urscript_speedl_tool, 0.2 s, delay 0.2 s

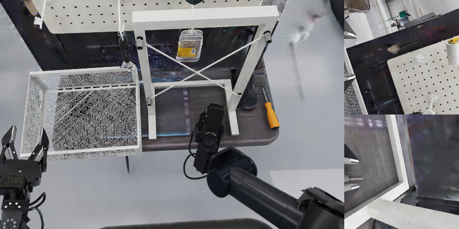R 131 906 393, 19 54 82, 97 0 -22, 30. L -336 646 241, -5 1 100, 94 34 5, 54. Camera 925, 0 91 41, 100 0 0

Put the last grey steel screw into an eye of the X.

speedl(in_tool([0.001, 0.012, -0.016, 0.00, 0.00, 0.00]), a=5) # right
rq_move(181) # right
speedl(in_tool([0.000, 0.000, 0.000, 0.00, 0.00, 0.00]), a=5) # left
rq_move(124) # left
